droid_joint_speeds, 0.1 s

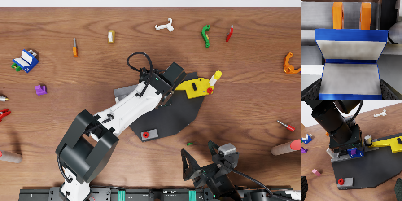R joints 95 20 23 -42 64 61, 138 -108 207, 86 41 -28, 28 -87 -40, 94. L joints -40 115 83 -50 -11 -53, 332 14 60, 24 6 -97, 24 -97 0, 56. Camera 41 24 908, 32 0 -95, 0 -100 0

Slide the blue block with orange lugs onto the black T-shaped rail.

[0.00, 0.00, 0.00, 0.00, 0.00, 0.00, 0.00, 0.01, -0.01, -0.02, 0.01, 0.00, 0.00, 0.84]
